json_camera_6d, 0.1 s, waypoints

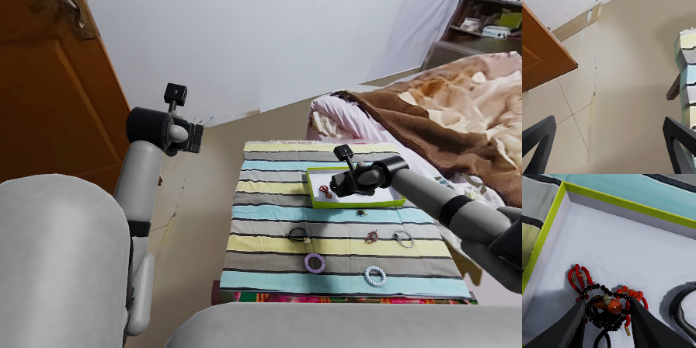R 242 38 814, -21 18 96, 94 -25 25, 35. L -215 -99 666, -12 -10 99, 98 17 14, 89. Base. Camera 659, 1 -69 -72
{"right": {"position": [0.242, 0.038, 0.814], "rotation": [-0.282, -0.952, 0.116, 0.936, -0.246, 0.252], "gripper": 0.035}, "left": {"position": [-0.215, -0.099, 0.666], "rotation": [0.183, -0.980, -0.076, 0.975, 0.172, 0.139], "gripper": 0.089}, "base": [0.000, 0.000, 0.000]}

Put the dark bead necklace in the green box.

{"right": {"position": [0.244, 0.029, 0.820], "rotation": [-0.281, -0.955, 0.097, 0.936, -0.250, 0.247], "gripper": 0.031}, "left": {"position": [-0.215, -0.098, 0.667], "rotation": [0.183, -0.980, -0.079, 0.976, 0.172, 0.132], "gripper": 0.089}, "base": [0.000, -0.001, 0.000]}
